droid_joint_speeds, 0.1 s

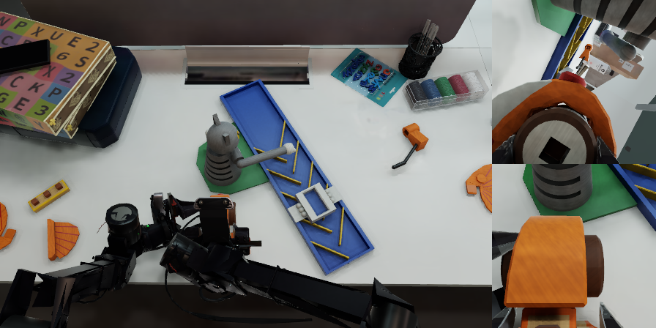R joints 67 116 92 -43 43 57, 291 73 107, 71 0 -70, 0 -100 0, 54. L joints -10 94 27 45 48 -96, 330 112 82, 47 -84 -27, 50 0 87, 51. Camera 5 1 938, 47 2 -88, 0 -100 -2

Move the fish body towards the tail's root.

[-0.01, 0.00, -0.01, 0.01, -0.01, -0.01, 0.39, 0.00, 0.00, 0.00, 0.00, 0.00, 0.00, 0.88]
